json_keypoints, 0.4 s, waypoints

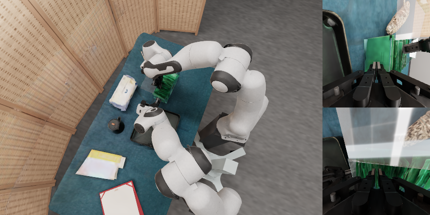R 524 -309 104, -29 25 -92, -7 -97 -24, 6. L 489 -221 65, -2 -77 -64, -1 -64 77, 1. Camera 313 155 1272, 12 -27 -96, -92 -39 0
{"right": {"points": [559.1, -339.5, 214.4, 525.2, -296.2, 106.9, 523.3, -321.6, 100.5]}, "left": {"points": [491.4, -129.0, 142.4, 488.8, -227.7, 73.4, 489.1, -214.2, 57.3]}}

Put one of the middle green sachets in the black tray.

{"right": {"points": [558.1, -344.4, 213.4, 524.2, -301.5, 105.8, 522.3, -326.5, 99.6]}, "left": {"points": [491.7, -128.5, 144.0, 489.3, -226.9, 74.7, 489.6, -214.1, 59.3]}}
